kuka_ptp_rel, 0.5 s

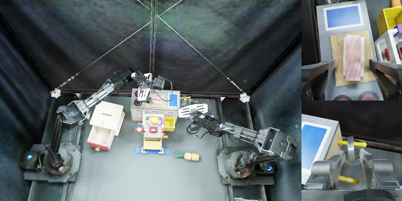R joints -32 -8 37 -59 39 -92, 308 -194 176, 73 15 -67, 21 -98 0, 29. L joints 40 30 -37 -23 76 52, 306 -11 229, -9 -49 -86, -98 19 0, 59. Camera -214 14 1245, 44 -1 -90, 2 -100 2

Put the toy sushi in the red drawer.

R: PTP_REL {A1 0.02, A2 -0.02, A3 -0.05, A4 0.06, A5 0.06, A6 -0.07}
R: GRIP(29.7)
L: PTP_REL {A1 0.03, A2 -0.49, A3 0.98, A4 -0.35, A5 -0.73, A6 0.05}
L: GRIP(0.0)
